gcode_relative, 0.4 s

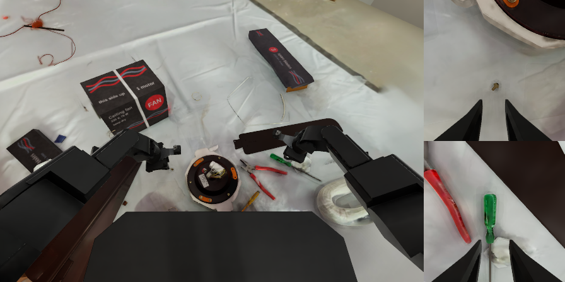R 547 -289 78, 16 5 -99, 85 -52 11, 34. L 511 197 54, 5 -30 -95, -99 -14 0, 28. Base. Camera 217 26 752, 50 -1 -87, 0 -100 1

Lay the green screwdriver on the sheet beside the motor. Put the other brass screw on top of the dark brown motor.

T1 G91 G1 X-0.1 Y5.3 Z-1.8 A0.1 B0.2 C0.2 S34.5
T2 G91 G1 X0.0 Y-1.7 Z0.0 A-0.1 B0.1 C0.0 S28.5
